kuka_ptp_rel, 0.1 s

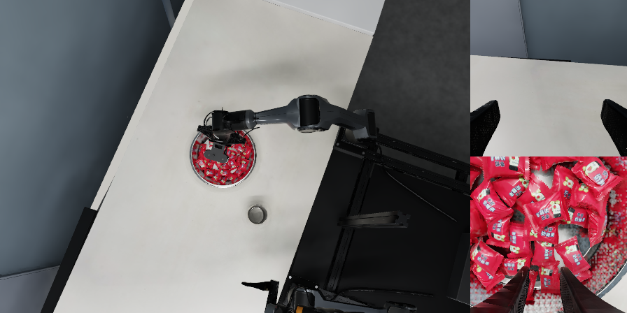R joints 22 132 -105 3 66 -75, 428 -108 58, 2 1 -100, 100 8 3, 30. L joints 17 24 -45 -3 46 3, 190 335 339, 92 12 -37, 13 -99 -1, 100. Camera 282 164 1463, 6 -16 -98, -93 -35 0

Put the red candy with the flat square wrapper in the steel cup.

R: PTP_REL {A1 0.14, A2 0.98, A3 -0.18, A4 -0.12, A5 -0.25, A6 0.10}
R: GRIP(28.8)
